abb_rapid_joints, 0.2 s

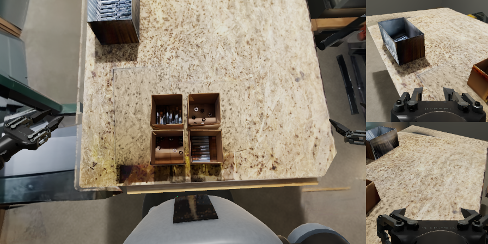R joints -129 52 110 122 50 -35 -52, 295 -458 260, 75 29 -60, 37 -93 1, 103. L joints 135 -34 -107 -125 -60 33 40, 365 359 250, 66 -45 -60, -56 -83 -1, 41. Camera 171 10 861, 22 -2 -98, -10 -100 0
T_ROB_R: MoveAbsJ [-128.8,52.0,109.6,122.1,49.6,-34.9,-51.7], vmax, fine, tool0;
T_ROB_R: g_MoveTo 103.2;
T_ROB_L: MoveAbsJ [135.1,-34.2,-106.8,-124.6,-59.6,32.6,39.9], vmax, fine, tool0;
T_ROB_L: g_MoveTo 40.6;

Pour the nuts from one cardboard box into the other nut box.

T_ROB_L: MoveAbsJ [137.9,-22.5,-106.7,-122.8,-60.0,30.9,39.5], vmax, fine, tool0;
T_ROB_L: g_MoveTo 40.4;
